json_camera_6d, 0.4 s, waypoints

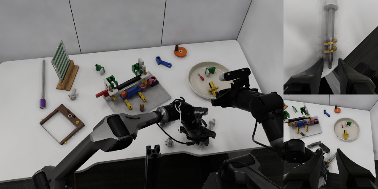R 261 -4 903, -22 -14 96, 95 -23 19, 28. L 238 184 1105, 45 61 65, 79 6 -61, 28. Camera 1039, 0 -57 -82
{"right": {"position": [0.261, -0.004, 0.903], "rotation": [-0.198, -0.962, -0.189, 0.955, -0.233, 0.186], "gripper": 0.028}, "left": {"position": [0.238, 0.184, 1.105], "rotation": [0.409, -0.789, 0.458, 0.791, 0.057, -0.609], "gripper": 0.028}}

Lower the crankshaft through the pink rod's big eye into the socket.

{"right": {"position": [0.261, -0.003, 0.903], "rotation": [-0.198, -0.962, -0.188, 0.954, -0.233, 0.186], "gripper": 0.029}, "left": {"position": [0.240, 0.183, 1.110], "rotation": [0.406, -0.801, 0.440, 0.791, 0.067, -0.608], "gripper": 0.028}}
